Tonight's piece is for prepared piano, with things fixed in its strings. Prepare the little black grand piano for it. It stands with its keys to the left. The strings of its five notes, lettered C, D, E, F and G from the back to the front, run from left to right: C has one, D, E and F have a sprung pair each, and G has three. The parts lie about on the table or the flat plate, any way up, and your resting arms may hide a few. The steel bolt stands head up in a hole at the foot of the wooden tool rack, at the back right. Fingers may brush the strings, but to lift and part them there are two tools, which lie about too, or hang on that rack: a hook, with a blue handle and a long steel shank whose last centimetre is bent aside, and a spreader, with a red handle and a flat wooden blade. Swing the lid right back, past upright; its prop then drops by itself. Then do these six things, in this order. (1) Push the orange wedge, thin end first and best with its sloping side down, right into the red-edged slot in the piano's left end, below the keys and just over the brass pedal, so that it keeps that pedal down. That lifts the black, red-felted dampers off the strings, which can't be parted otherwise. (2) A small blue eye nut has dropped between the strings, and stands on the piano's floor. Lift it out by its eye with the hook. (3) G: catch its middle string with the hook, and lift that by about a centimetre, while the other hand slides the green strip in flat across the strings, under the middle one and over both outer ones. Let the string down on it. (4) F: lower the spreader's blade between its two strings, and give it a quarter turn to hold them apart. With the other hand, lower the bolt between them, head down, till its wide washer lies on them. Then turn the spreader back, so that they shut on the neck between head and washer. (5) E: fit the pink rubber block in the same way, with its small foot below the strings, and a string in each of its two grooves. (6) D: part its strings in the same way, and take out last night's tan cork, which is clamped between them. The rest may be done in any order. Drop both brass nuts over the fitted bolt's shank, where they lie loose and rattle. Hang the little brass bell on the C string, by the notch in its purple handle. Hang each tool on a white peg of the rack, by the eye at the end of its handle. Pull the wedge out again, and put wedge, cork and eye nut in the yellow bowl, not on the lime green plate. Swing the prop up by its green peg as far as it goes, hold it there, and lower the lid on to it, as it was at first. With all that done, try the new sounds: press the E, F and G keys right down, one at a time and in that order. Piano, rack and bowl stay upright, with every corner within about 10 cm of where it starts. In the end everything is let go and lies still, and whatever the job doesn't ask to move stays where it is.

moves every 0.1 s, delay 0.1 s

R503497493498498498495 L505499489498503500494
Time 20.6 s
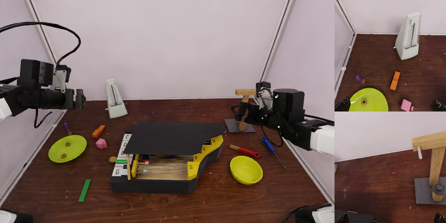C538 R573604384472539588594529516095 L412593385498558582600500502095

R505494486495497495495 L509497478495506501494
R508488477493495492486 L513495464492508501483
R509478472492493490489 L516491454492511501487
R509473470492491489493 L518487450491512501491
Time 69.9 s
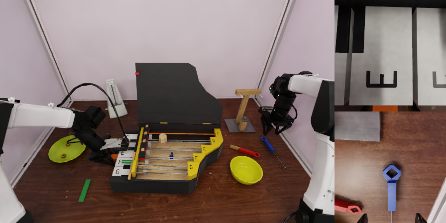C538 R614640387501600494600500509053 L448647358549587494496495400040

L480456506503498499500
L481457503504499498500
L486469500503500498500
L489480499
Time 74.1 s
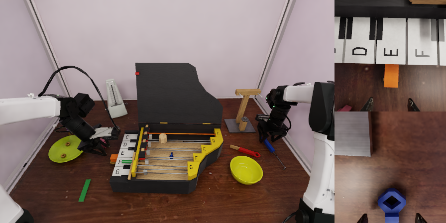C538 R615652388501600496600499509053 L443635359550586497497499400040

R500508492497501501500
R500508492497500501500
R500508492497500501500
R500508492497500500500
R500508492497500500500
R501508492497501500500
R500508491497501501500
R500508492497500501500
R500508492497500501500
R500508492497500500500
R500508492497500500500
R501508491497501500500
R500508491497501501500
R500508491497500501500
R500508492497500501500
R500507492497500500500
R500507492497500500500
R500507492497500500500
R500507492497501501500
R500507492497501501500
R500507492497500501500
R500507492497500500500
R501507492497500500500
R501507492497501500500
R500508492497501501500
R500507492497500501500
R500507492497500501500
R500507492497500500500
R501507492497501500500
R500507492497501500500
R500507492497500501500
R500507492497500501500
R500507492497500501500
R500507492497500500500
R500507492497500500500
R500507492497501500500
R500507492497501501500
R500507492497500501500
R500507492497500501500
R500507492497500500500
R500507492497501500500
R501507492497501500500
R500507492497500501500
R500507492497500501500
R500507492497500501500
R500507492497501500500
R500507492497501500500
R500507492497500500500
R500507492497500501500
R500507492497500501500
R500507492497500501500
R500507492497500500500
R500507492497500500500
R500507492497500500500
R500507492497501501500
R500507492497501501500
R500507493497500501500
R500506493
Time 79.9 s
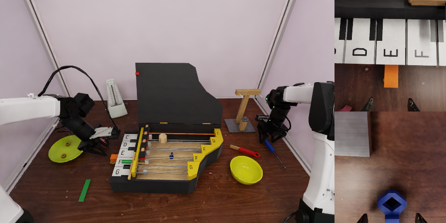C538 R615653387501600496600500509053 L443635359551586497497499400040

R501506493
R501506494
R501506493
R500505493
R500505494
R500505494
R500505494
R500505494
R500505494
R500505494
R501504496
R501502498
hold
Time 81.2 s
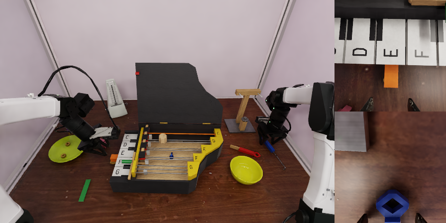C538 R615654386501600494600500509053 L443635359551586497497499400040

hold
R501501500500500500460 L507494497500497497500
R501501500500500500460 L513488494501495494500
R500494500500500500460 L523479489502490489500
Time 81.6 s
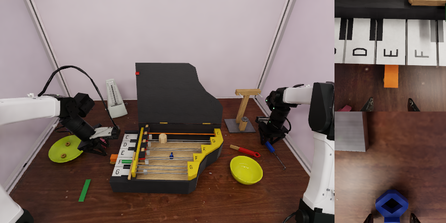C538 R615654386501600494600500509014 L443634359551586498499498400040

R499487499500500500486 L531471487504486485500
R499487500500500500487 L530474490504488486500
R500471501501500500487 L534473493504486483500
R501455503502500500487 L536474495504484481500
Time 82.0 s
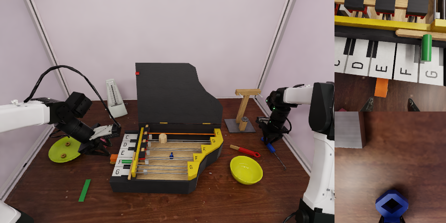C538 R615654385501600492600500509014 L450626354560580508509503400040

R506442508505499500490 L536479493503483481500
R510436510508498501490 L536478494504483481500
R512435508510497501490 L534477500505483481500
R512433508511497502490 L532482503506483482500
